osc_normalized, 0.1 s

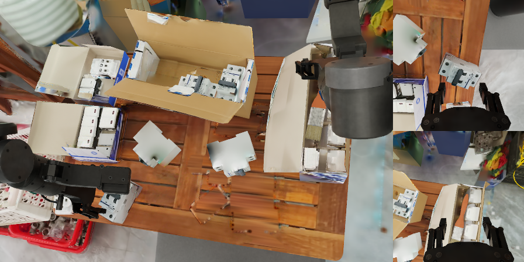R 427 -227 225, 57 5 -82, 8 -100 0, 61. L 217 195 125, -3 -11 -99, -100 2 3, 57. Camera 126 -187 839, 28 26 -92, 6 -97 -25

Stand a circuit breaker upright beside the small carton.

[0.000, 0.000, 0.000, 0.000, 0.000, 0.000, -0.67, -0.007, -0.001, 0.004, -0.022, 0.012, -0.115, -0.57]
